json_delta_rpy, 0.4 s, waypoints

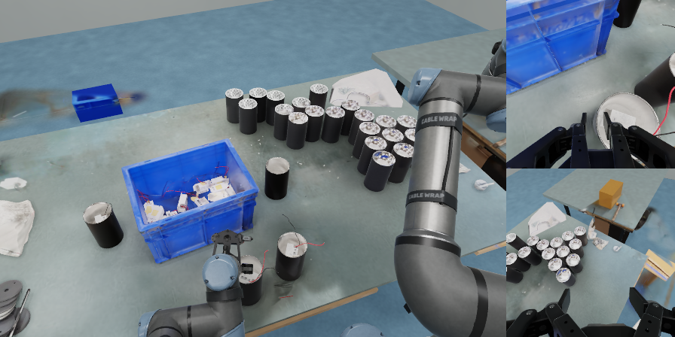R 344 -709 574, 36 -46 -81, -83 -56 -4, 88. L 340 1 159, 46 -19 -87, -37 -93 0, 29. Camera -164 113 1103, 66 -24 -71, -34 -94 0

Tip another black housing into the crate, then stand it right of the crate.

{"right": {"rotation": {"roll": 0.1, "pitch": 0.1, "yaw": 0.0}}, "left": {"position": {"x": 2.8, "y": -0.8, "z": -12.4}, "grip": 0.00}}
